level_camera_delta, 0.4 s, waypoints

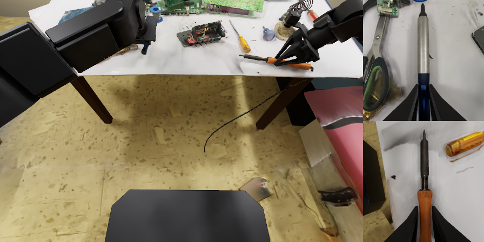R 307 347 420, -52 84 14, 25 -1 97, 19. L -116 336 502, 7 84 54, 99 0 -13, 15. Base. Camera 365, 0 87 50, 100 0 0

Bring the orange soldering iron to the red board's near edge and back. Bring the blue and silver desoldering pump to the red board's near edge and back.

R501501500500500499481 L500505500500500500485 B500500500
